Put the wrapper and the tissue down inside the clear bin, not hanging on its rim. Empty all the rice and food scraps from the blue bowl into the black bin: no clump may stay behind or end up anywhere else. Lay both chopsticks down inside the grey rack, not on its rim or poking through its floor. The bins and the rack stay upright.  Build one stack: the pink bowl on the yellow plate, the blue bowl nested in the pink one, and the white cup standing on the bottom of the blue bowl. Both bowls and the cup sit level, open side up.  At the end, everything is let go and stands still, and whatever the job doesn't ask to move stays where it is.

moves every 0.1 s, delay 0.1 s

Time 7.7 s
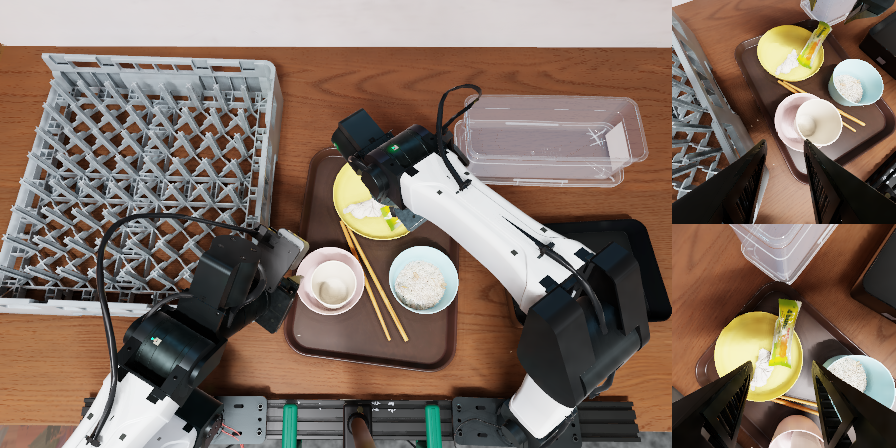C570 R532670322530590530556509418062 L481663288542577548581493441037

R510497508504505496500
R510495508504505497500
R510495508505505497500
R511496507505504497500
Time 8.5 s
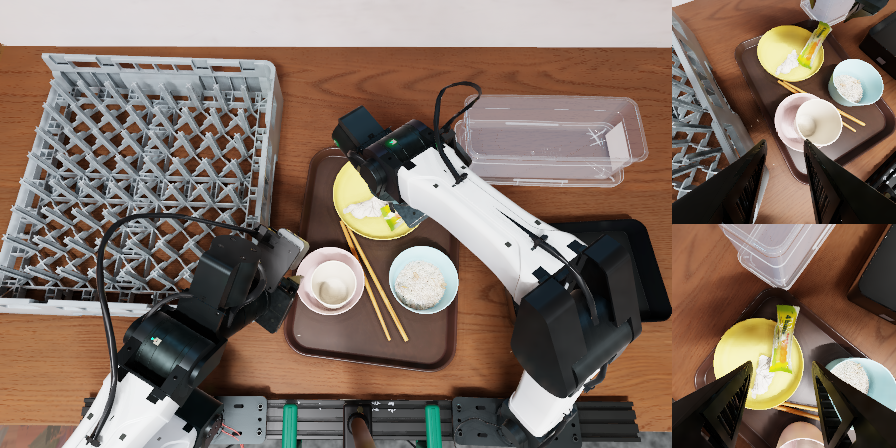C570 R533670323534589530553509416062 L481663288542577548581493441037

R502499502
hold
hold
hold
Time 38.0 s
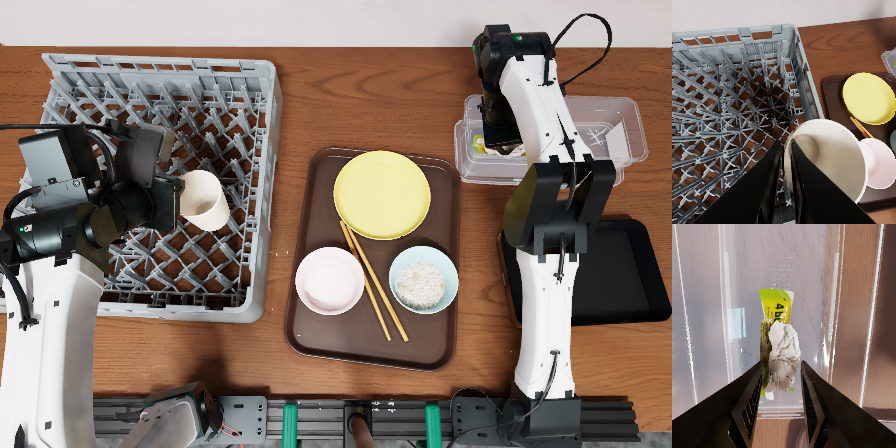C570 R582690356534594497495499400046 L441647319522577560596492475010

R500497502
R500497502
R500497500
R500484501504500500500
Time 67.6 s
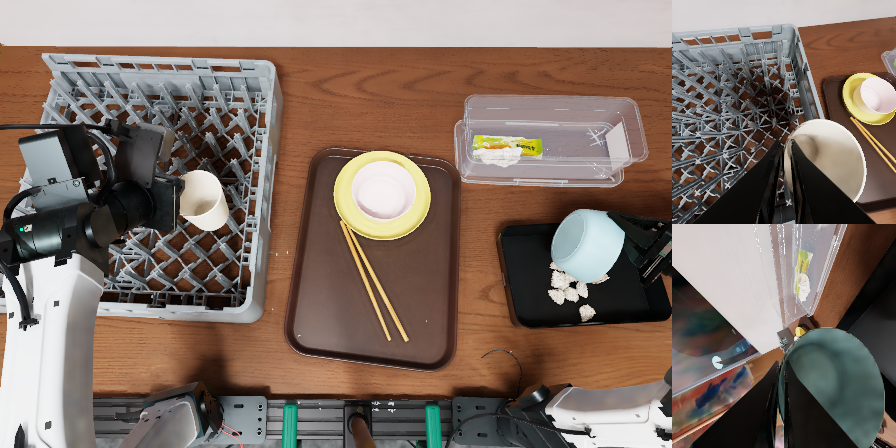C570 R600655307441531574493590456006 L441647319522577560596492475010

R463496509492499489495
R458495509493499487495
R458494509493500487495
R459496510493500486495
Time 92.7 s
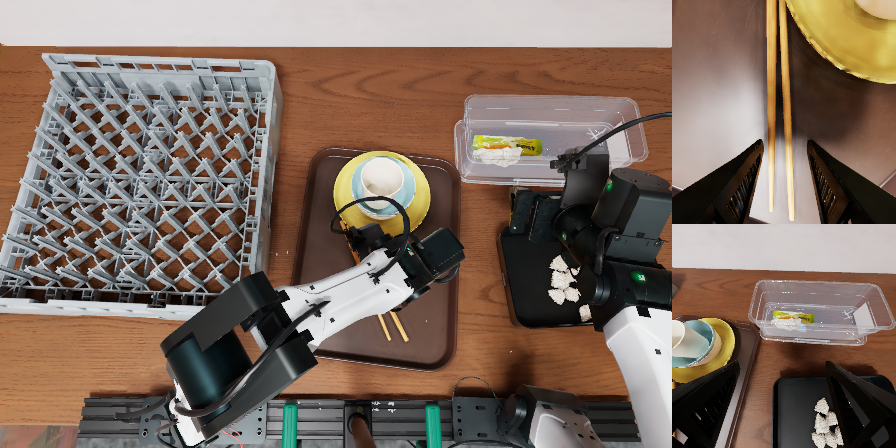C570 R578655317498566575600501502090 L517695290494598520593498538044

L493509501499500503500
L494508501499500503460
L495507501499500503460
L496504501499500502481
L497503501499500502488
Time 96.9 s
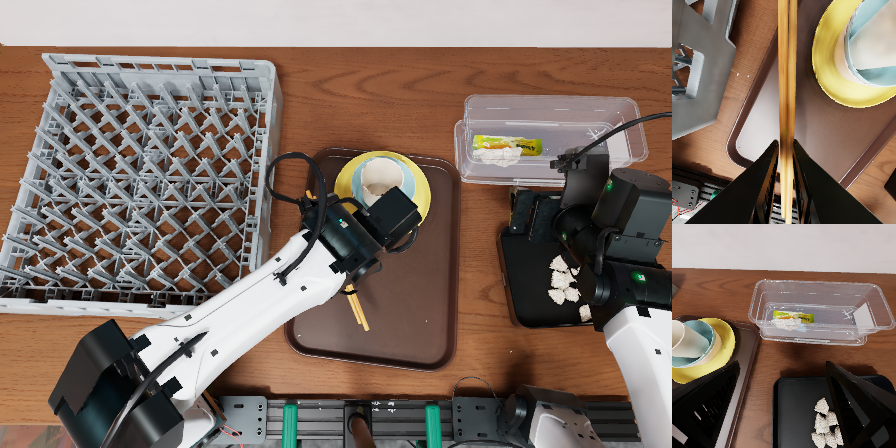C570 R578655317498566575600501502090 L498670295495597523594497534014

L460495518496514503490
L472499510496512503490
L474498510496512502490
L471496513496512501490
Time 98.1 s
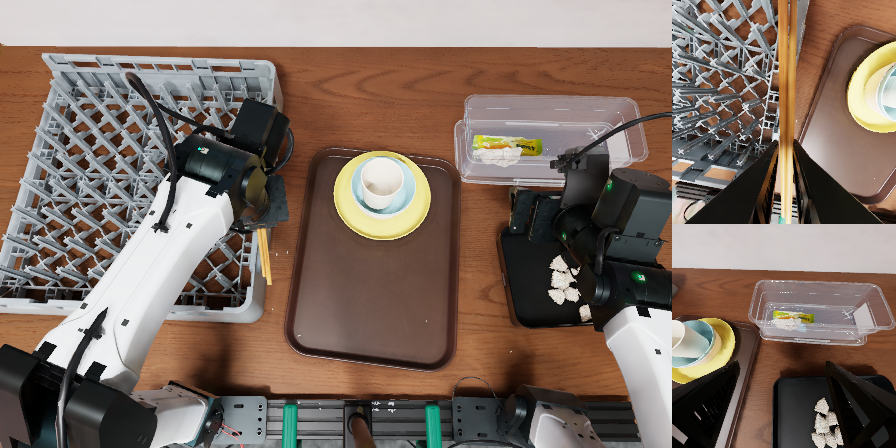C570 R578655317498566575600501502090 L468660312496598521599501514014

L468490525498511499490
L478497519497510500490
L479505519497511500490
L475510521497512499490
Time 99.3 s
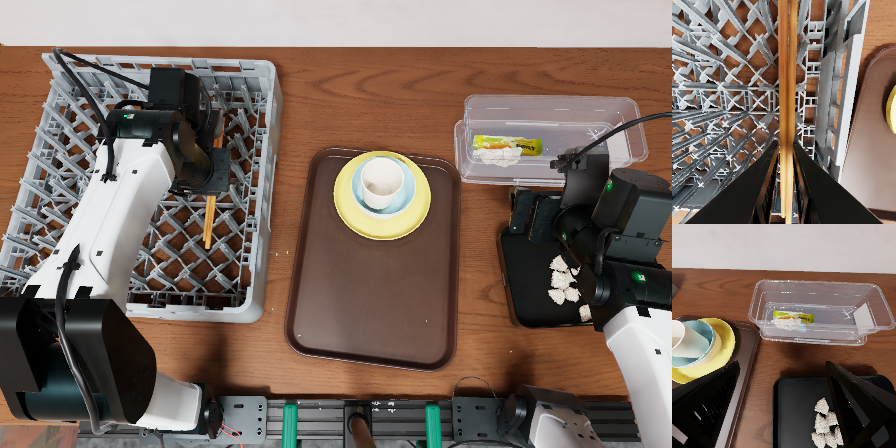C570 R578655317498566575600501502090 L448668328499597523600502496014

L497536496495502498490
L498536495495501498490
L497534494494501498490
L498531494495501498490
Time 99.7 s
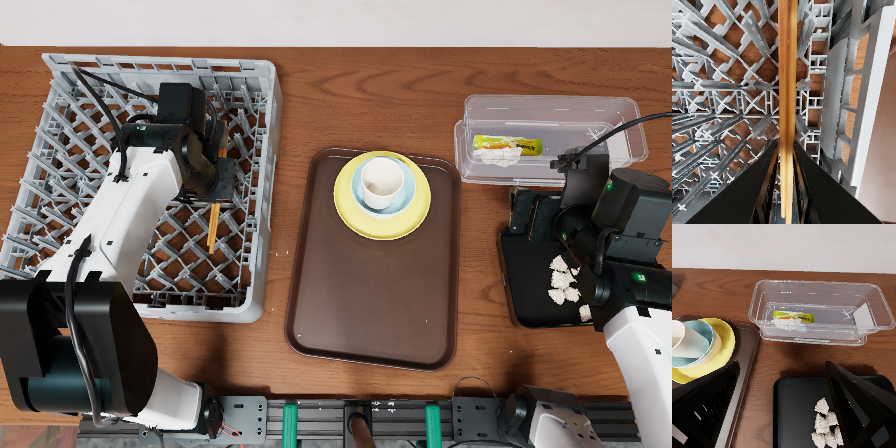C570 R578655317498566575600501502090 L448674328499597524600502495014

L498528495495501498490
L498527494495501498490
L498524494495501498490
L498524494495501498490
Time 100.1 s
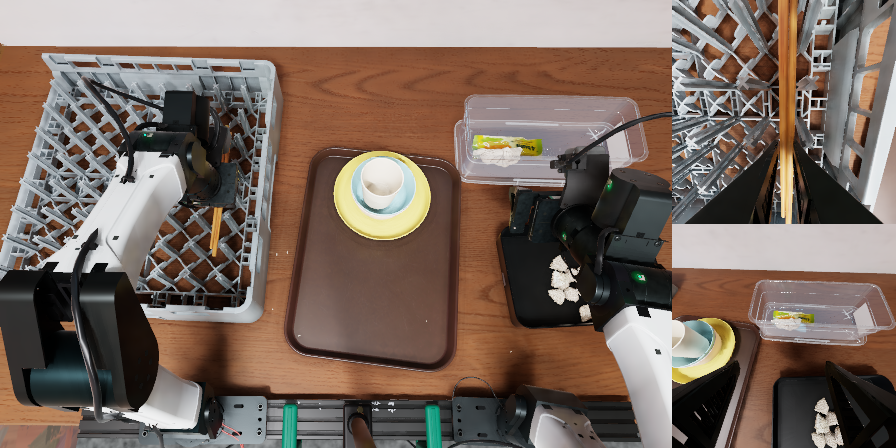C570 R578655317498566575600501502090 L448678328499597524600502495014

L498524494495501498490
L498526494495501498490
L498524493494501498490
L499522493494501498490
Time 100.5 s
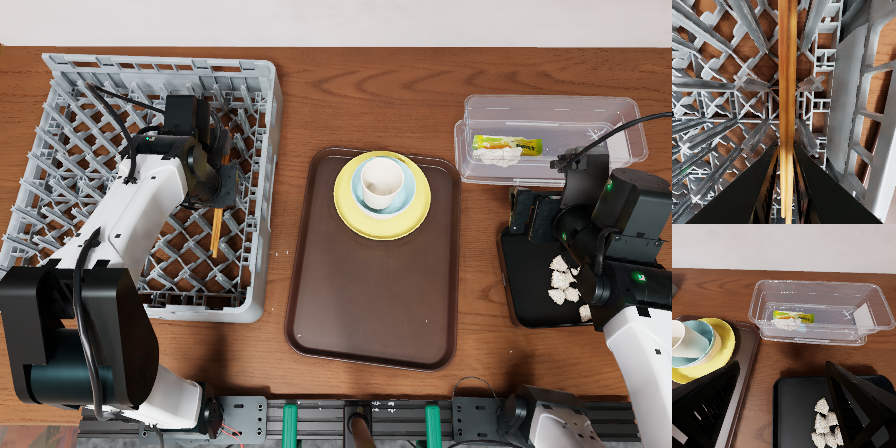C570 R578655317498566575600501502090 L447679329499597524600502495014

L500520493494501498490
L500519493495502498490
L500519493495502498490
L500518493495502498490
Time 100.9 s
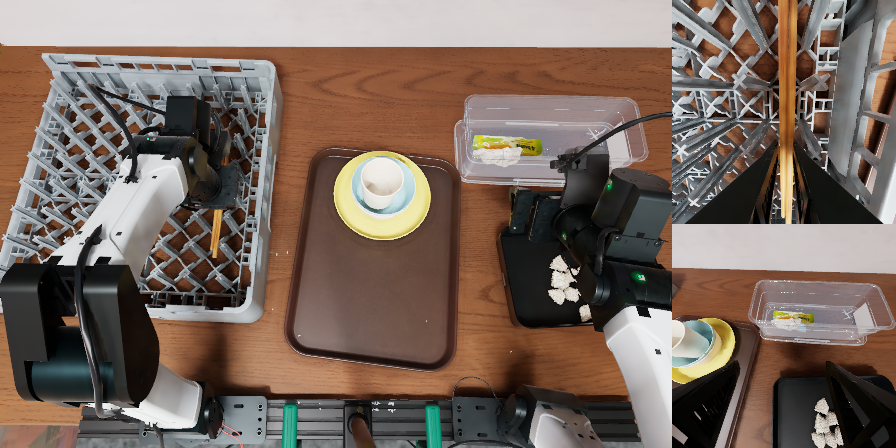C570 R578655317498566575600501502090 L447681329498597524600503496014

L501515493495502497490
L503509496497501497490
L504504498
L503502499
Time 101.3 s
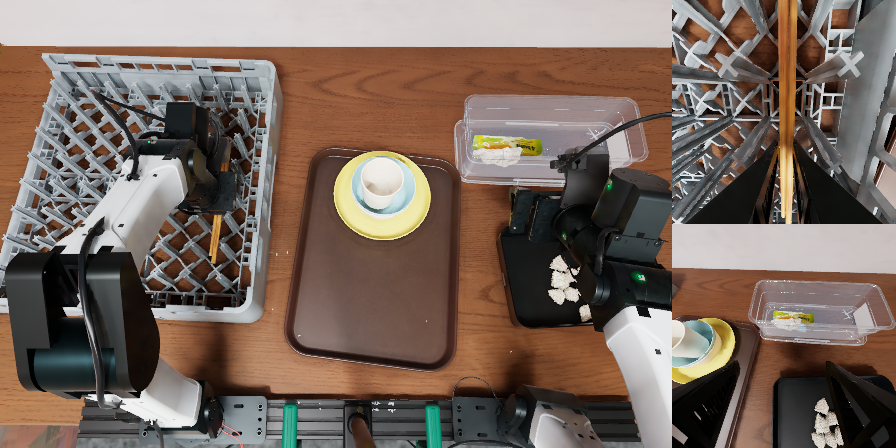C570 R578655317498566575600501502090 L446684327500598520600501496014

L503501499
L503501499
L502501500
L502501500
L502501500
L502500500
L502500500
L502500500
L502500500
L502500500
L502500500500501500514
L502500500500501500509
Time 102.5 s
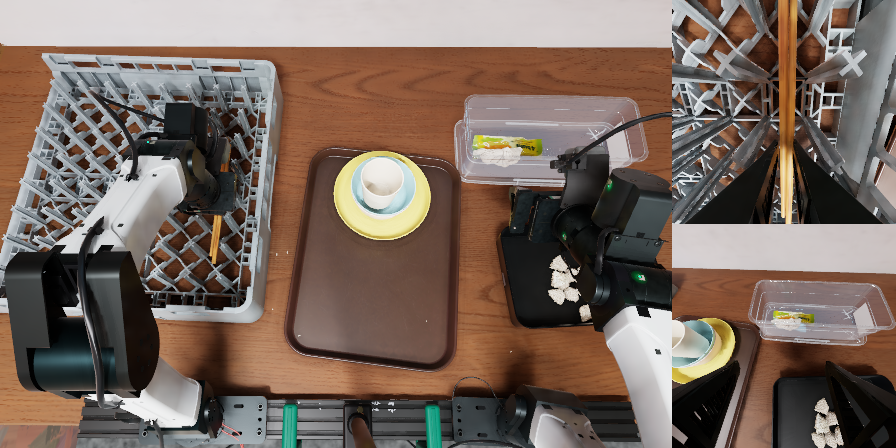C570 R578655317498566575600501502090 L446684327500598520600501496014

L502500500500501500506
L502500500500501500506
L502500500500501500506
L502488500500501500506
L502476500500501500506
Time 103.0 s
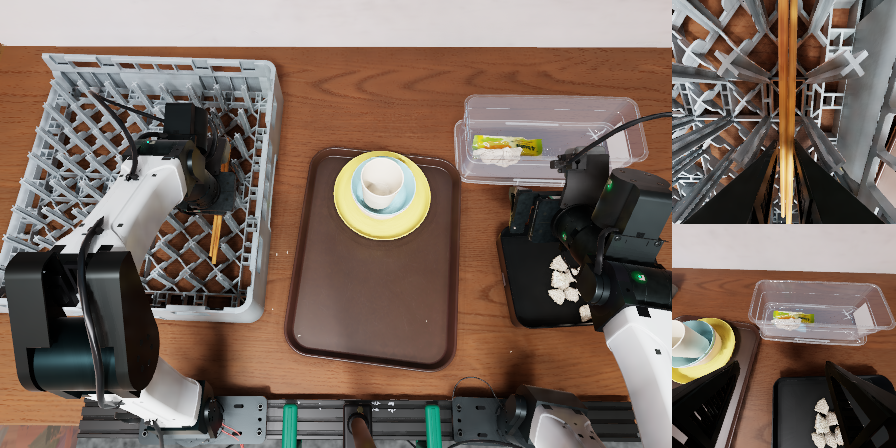C570 R578655317498566575600501502090 L446684327500598520600501496015

L502453502501501500506
L501435506503501500500
L499423512507500501540
L494417517512499504540
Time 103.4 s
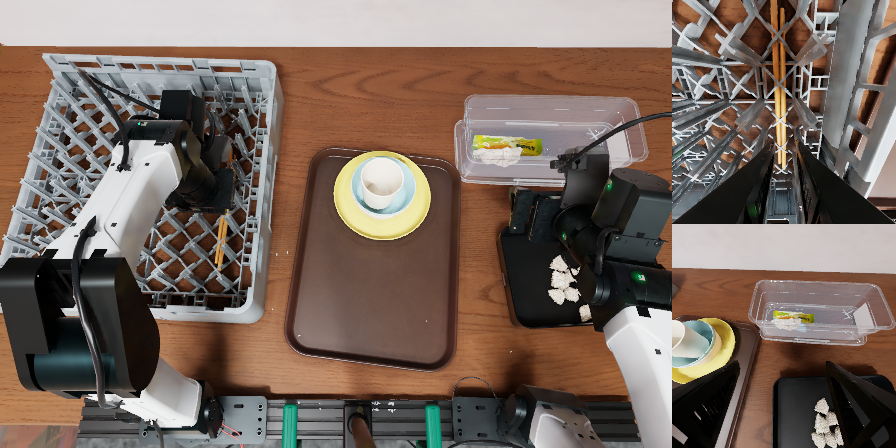C570 R578655317498566575600501502090 L449673323505599509600496494042

L492436515512499505540
L491458512511498505531
L490475507508498506519
L490479504507498506500
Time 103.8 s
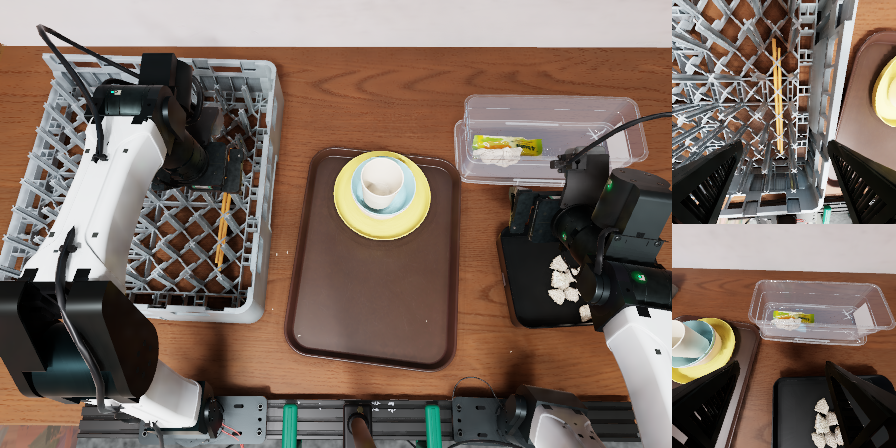C570 R578655317498566575600501502090 L449662326506599514600495494088

L490479504507498506500
L490479504507498506500
L490480504506498506500
L491485504505498505500
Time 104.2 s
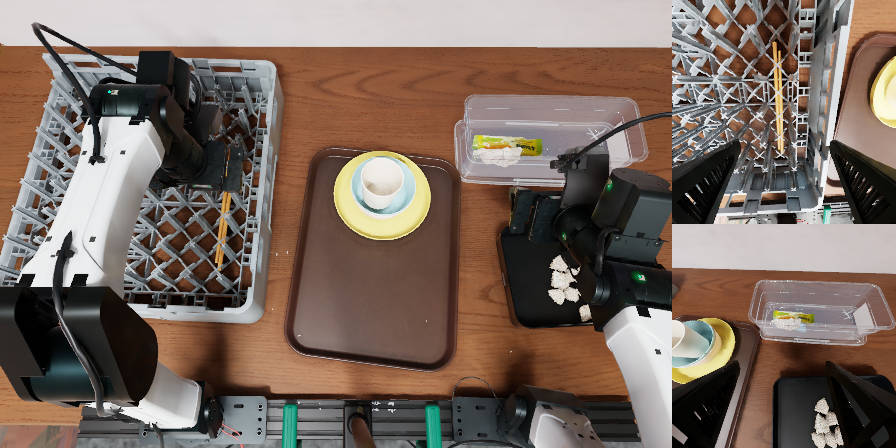C570 R578655317498566575600501502090 L449660327505599516600496494090

L493493502502499503500
L496500500
L498501500
L498501500
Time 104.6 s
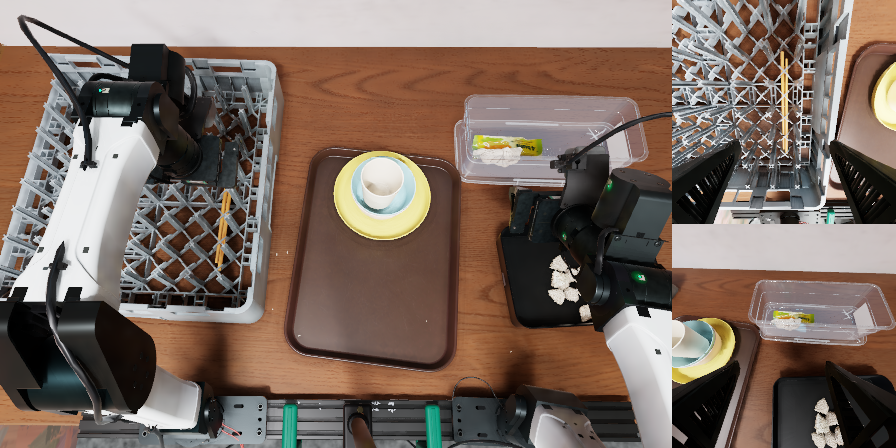C570 R578655317498566575600501502090 L447657327501598519600500494090

hold
hold
hold
hold
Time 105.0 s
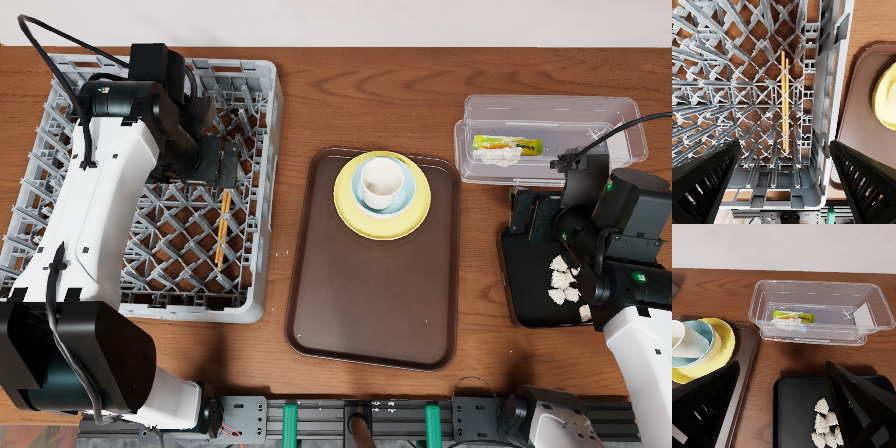C570 R578655317498566575600501502090 L447657327501598519600500494090

hold
L501502500
L501502500
L501502500
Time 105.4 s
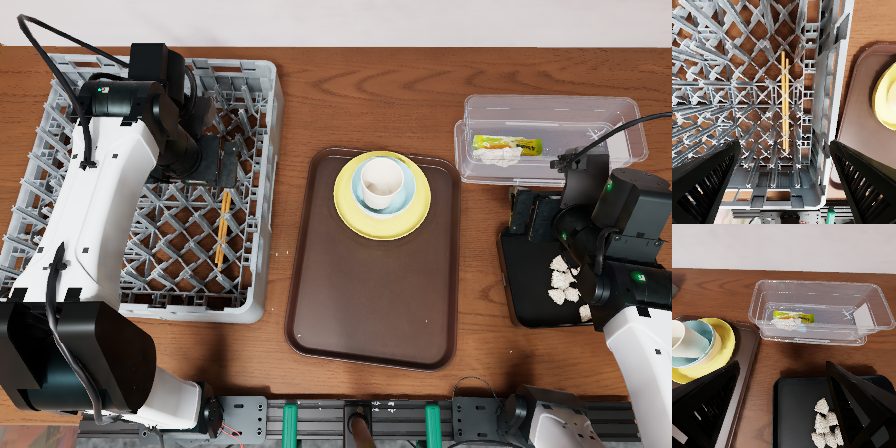C570 R578655317498566575600501502090 L447657327501598519600500494090

hold
hold
hold
hold
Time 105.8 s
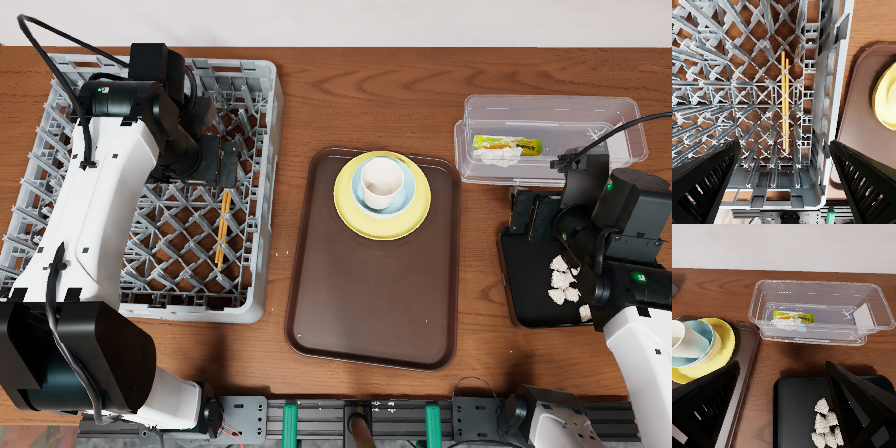C570 R578655317498566575600501502090 L447657327501598519600500494090

done
